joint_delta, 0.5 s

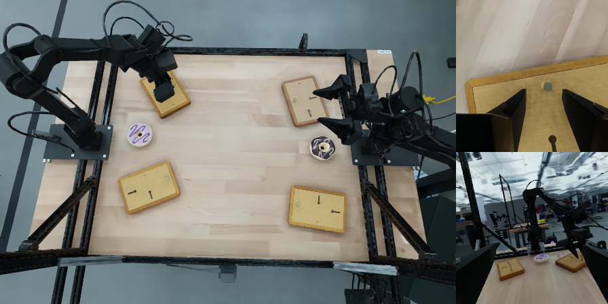R joints -21 0 2 11 -21 14, 27 -227 247, 1 98 20, 99 2 -16, 80. L joints 47 89 46 -26 9 22, 213 214 47, 14 -36 -92, -93 -37 0, 33. Camera -299 -6 884, 30 1 -95, 2 -100 -1

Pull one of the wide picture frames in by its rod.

L494527505523498495499
